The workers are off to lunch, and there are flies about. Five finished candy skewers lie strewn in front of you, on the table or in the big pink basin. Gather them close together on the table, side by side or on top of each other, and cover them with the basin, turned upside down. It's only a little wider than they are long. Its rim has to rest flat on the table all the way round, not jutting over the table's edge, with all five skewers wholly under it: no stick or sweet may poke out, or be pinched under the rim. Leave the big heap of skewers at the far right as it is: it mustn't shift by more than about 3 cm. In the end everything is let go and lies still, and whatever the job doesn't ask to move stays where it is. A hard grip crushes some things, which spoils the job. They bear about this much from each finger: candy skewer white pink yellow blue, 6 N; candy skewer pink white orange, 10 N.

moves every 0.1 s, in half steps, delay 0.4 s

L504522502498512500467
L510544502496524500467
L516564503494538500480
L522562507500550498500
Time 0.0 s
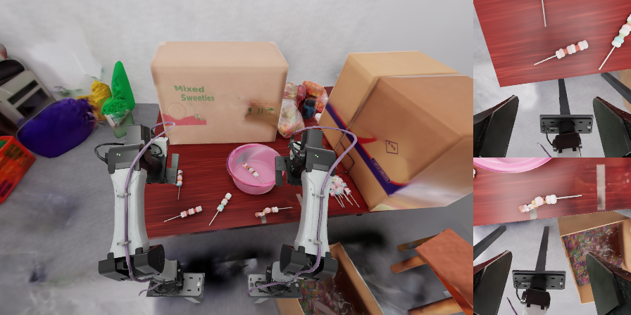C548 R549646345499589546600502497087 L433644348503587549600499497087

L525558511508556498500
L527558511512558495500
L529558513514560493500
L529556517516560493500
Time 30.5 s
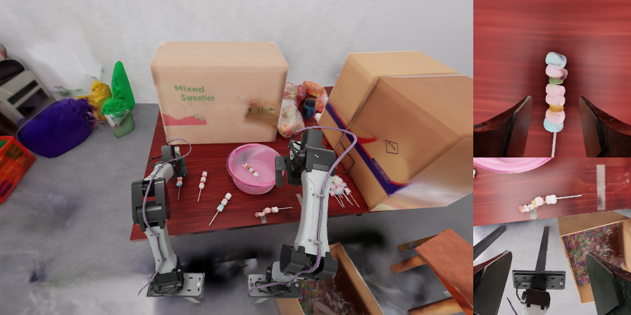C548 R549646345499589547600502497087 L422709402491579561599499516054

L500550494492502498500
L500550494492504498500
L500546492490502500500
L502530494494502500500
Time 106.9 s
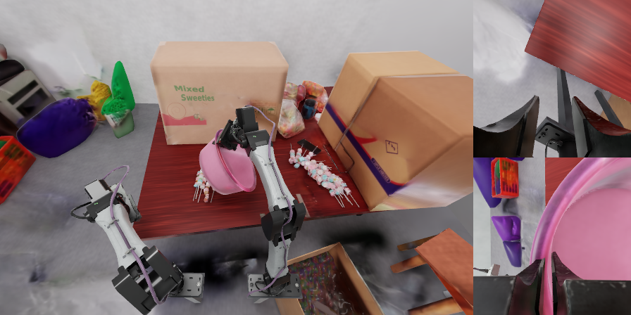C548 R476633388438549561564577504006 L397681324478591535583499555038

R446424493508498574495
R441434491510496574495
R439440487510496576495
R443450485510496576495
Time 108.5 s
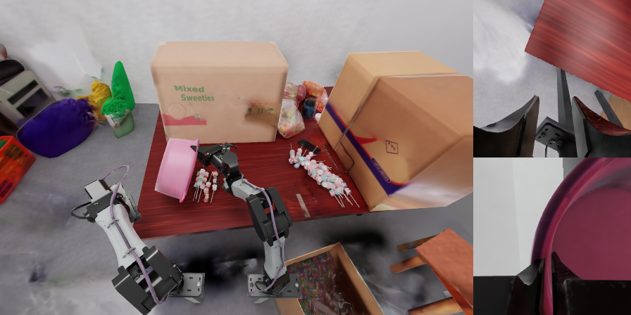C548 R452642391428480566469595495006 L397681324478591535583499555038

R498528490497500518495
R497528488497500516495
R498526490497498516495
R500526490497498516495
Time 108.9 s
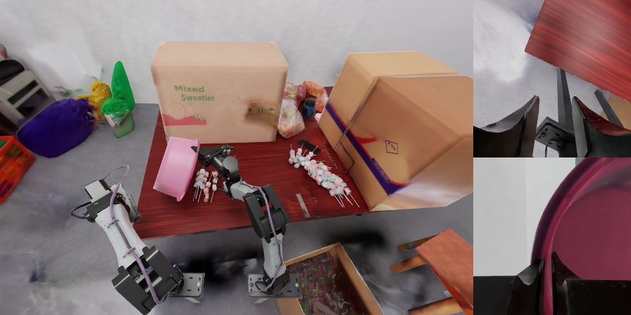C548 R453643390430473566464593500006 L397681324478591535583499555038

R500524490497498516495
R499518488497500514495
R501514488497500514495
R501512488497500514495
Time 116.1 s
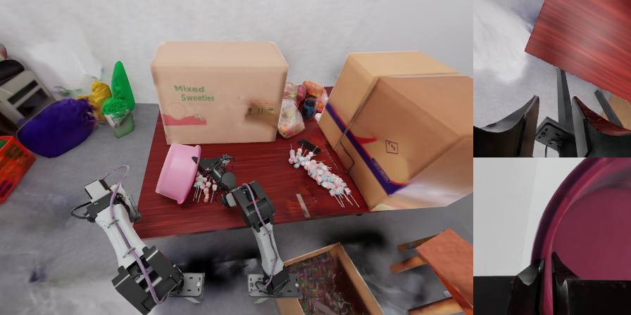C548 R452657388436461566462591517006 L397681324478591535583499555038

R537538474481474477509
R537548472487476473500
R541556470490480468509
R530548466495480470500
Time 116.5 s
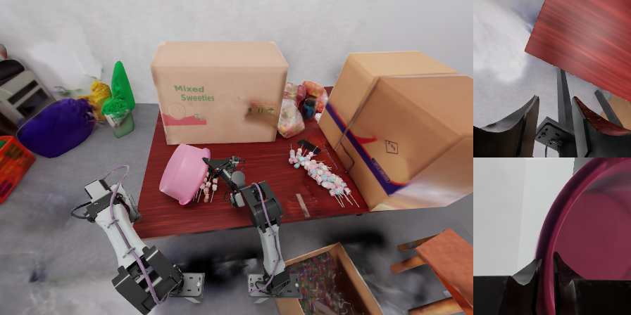C548 R464662391434472570468594508011 L397681324478591535583499555038

R532558466497480470509
R535562468499480472509
R529554469501482474500
R525558469501482478509
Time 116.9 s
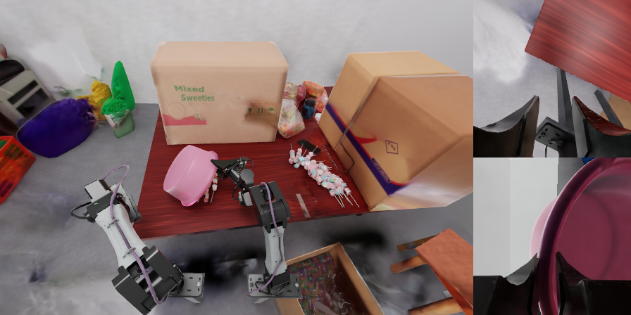C548 R473668392431482570476597501016 L397681324478591535583499555038

R523556471501484482500
R523556475503484484509
R519554475503486486500
R515546475503486488500
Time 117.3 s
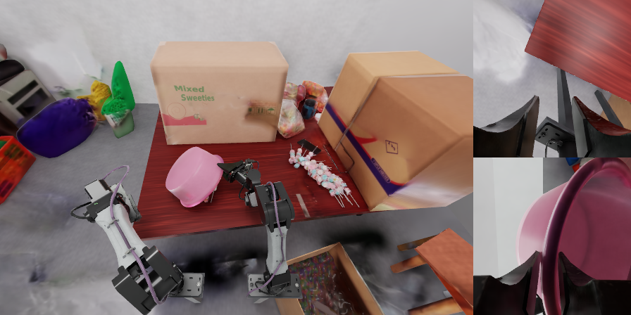C548 R479675391429491569485599497022 L397681324478591535583499555038

R513532475506488492509
R507524476506486494500
R507522476506486496500
R507514478506486498500
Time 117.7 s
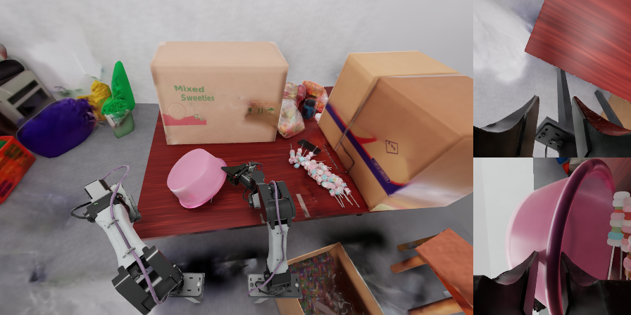C548 R484682391427496569490599496025 L397681324478591535583499555038

R507508478508488498509
R507506478508488498500
R505500478508488498500
R503492480510488500500
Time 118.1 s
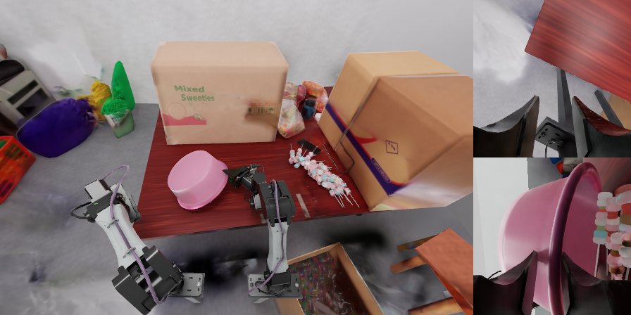C548 R486687390427499568493600494027 L397681324478591535583499555038

R503486482510490502500
R501486482510490502500
R501484482510490502500
R501484482510490502500
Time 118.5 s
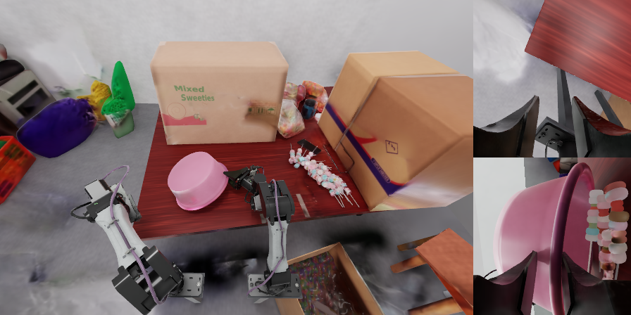C548 R486690390426500567494600493028 L397681324478591535583499555038

R501484486508492502500
R502486490506494502500
R502486496506498502500
R502488500
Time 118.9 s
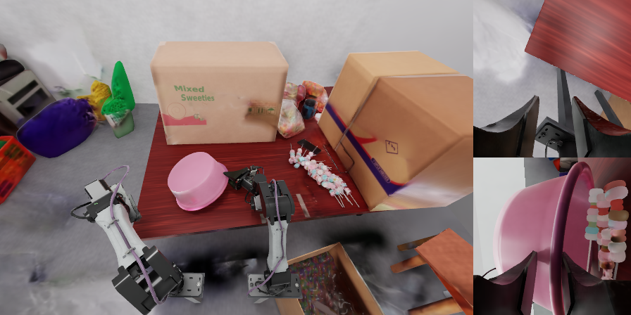C548 R486690389425500566494600494028 L397681324478591535583499555038

R502490502
R502490504
R504492506
R504494506
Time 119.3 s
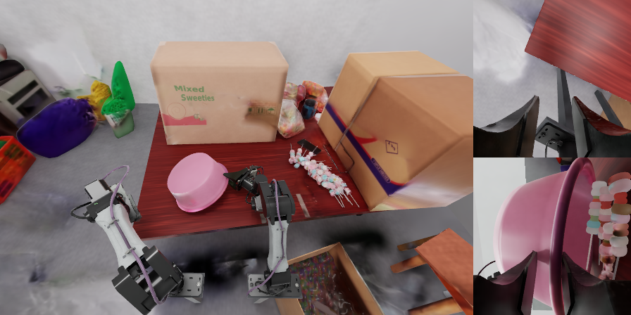C548 R486690387423498563495600496027 L397681324478591535583499555038

R504494506
R502494506
R502496506
R502496504
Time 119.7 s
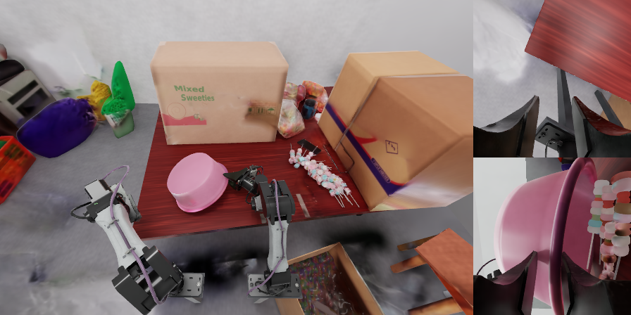C548 R486689387422497563494600497027 L397681324478591535583499555038

R502496504
R502496504
R502496504
R502496504
R502496504
R502496504
R502496504
R502496504
R500496502
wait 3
R502512508500498498540
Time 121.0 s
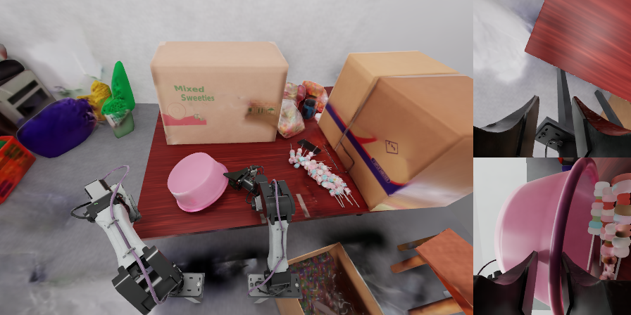C548 R486689387423497564494600497026 L397681324478591535583499555038

R505526516500498496540
R507540524500498492540
R505556530498498490522
R505564528497496488516
R505568526495494488500
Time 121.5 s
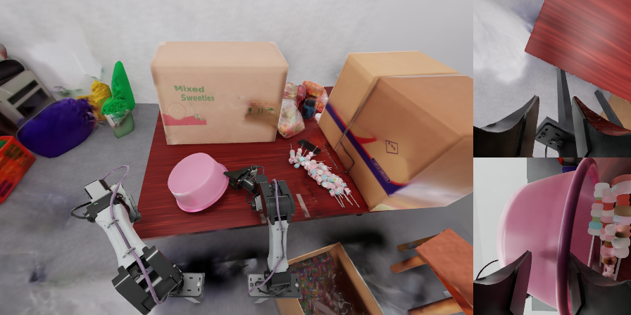C548 R487689387423497564494600498053 L397681324478591535583499555038

R507566520491494484500
R509562512487492481500
R508552504485492477500
R506546498481490475500
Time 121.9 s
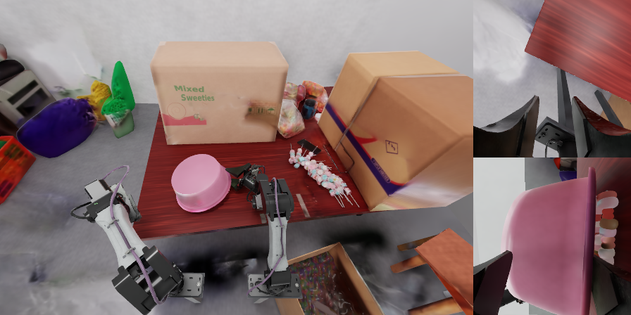C548 R489694392425498566496600498086 L397681324478591535583499555038

R504536492481490475500
R504518492483488475500
R512518489481490475500
R519516487481490477500
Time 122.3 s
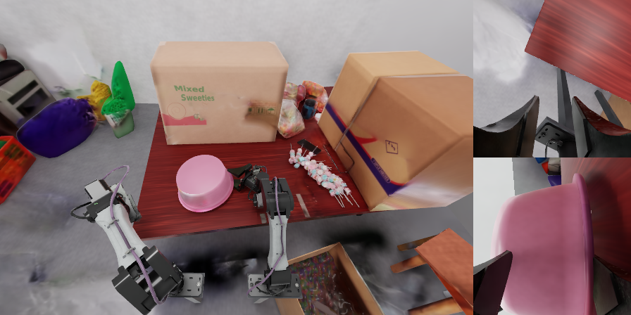C548 R491702395426508567503600492086 L397681324478591535583499555038

R533510480485490483500
R543504476489490488500
R548480468494490494500
R546456456496486496500
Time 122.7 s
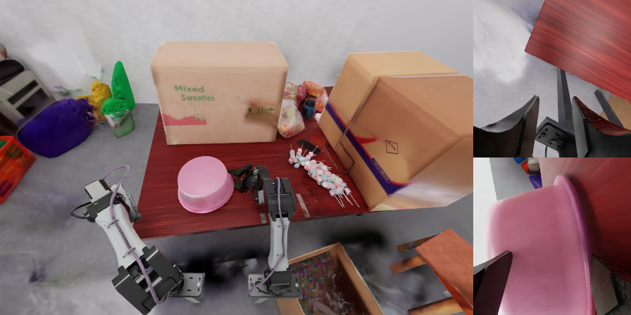C548 R493705395427521565514598484086 L397681324478591535583499555038

R547434442498484498500
R549426432496482500500
R527454439494482502500
R503486448490482502500
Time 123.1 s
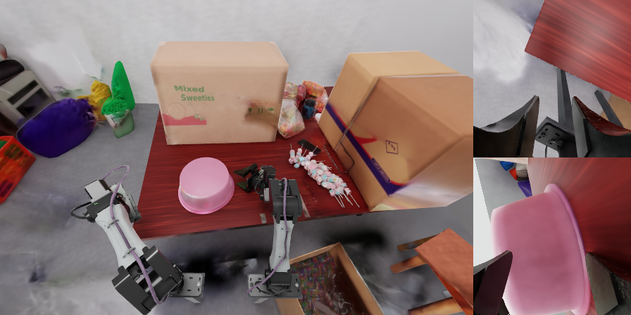C548 R503705395431528566519596479086 L397681324478591535583499555038

R482512453488480505500
R476516457488480505500
R476510463490482504500
R478508467492484502500
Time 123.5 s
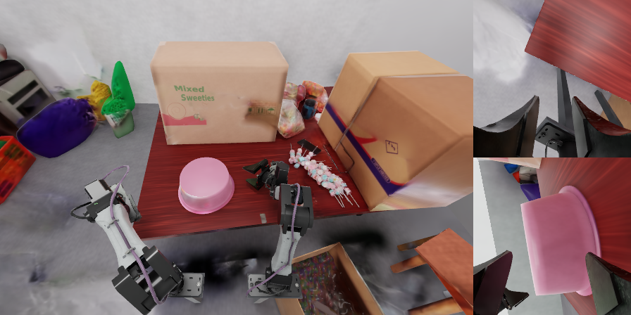C548 R513693393432526569520596483086 L397681324478591535583499555038

R481506471494486502500
R485502479496490502500
R487496487498494502500
R492494494
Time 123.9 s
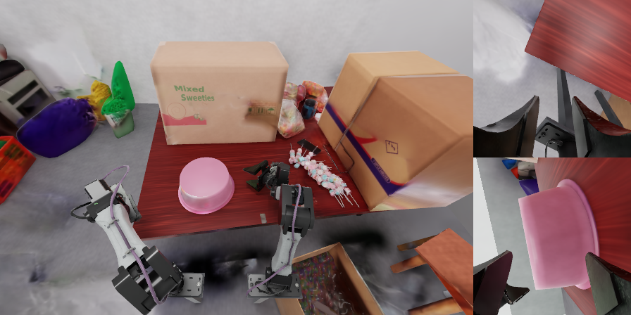C548 R513694390430528566520596481086 L397681324478591535583499555038

R496492498
R500496502
hold
hold
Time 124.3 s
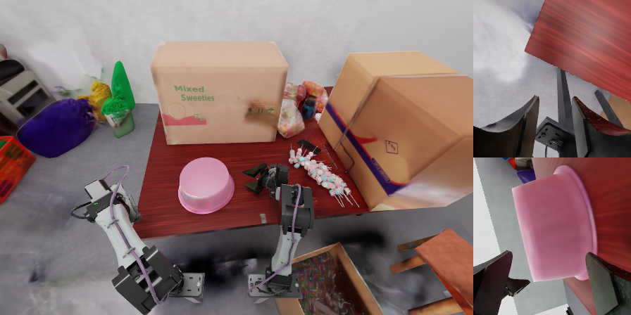C548 R511696387426529561520596479086 L397681324478591535583499555038

hold
hold
hold
hold
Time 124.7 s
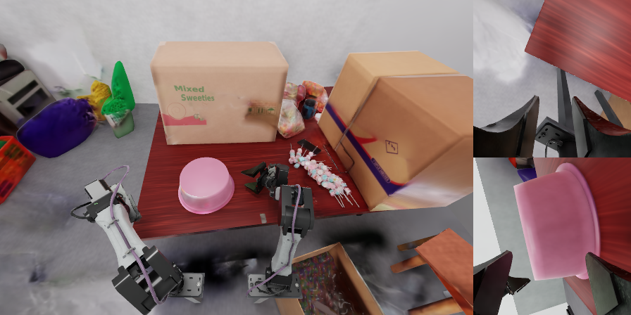C548 R511695387426528561520596480086 L397681324478591535583499555038

hold
hold
hold
hold
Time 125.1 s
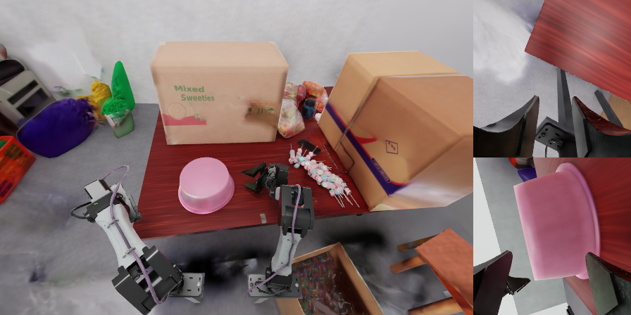C548 R511695387426528561520596480086 L397681324478591535583499555038

hold
hold
hold
hold
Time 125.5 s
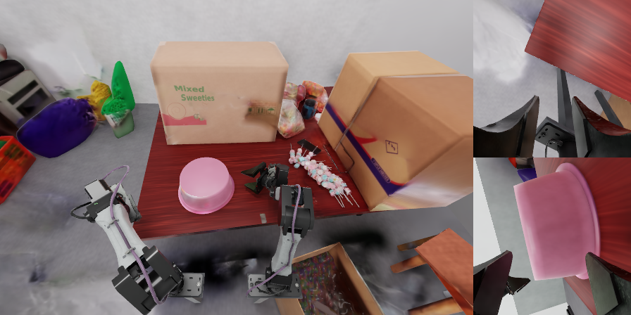C548 R511695387426528561520596480086 L397681324478591535583499555038

done
